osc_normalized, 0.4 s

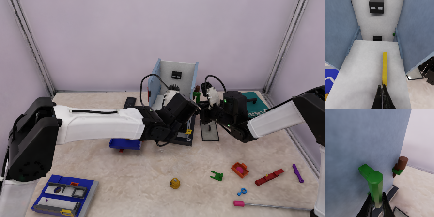R 469 -139 134, 82 52 -26, 53 -85 0, 14. L 367 -32 172, 86 -15 -49, -16 -99 3, 2. Camera -174 19 664, 76 -2 -65, -2 -100 0

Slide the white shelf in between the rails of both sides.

[0.008, -0.005, 0.001, 0.000, -0.002, -0.007, 1.00, 0.002, 0.002, 0.002, 0.000, 0.000, 0.000, 0.95]
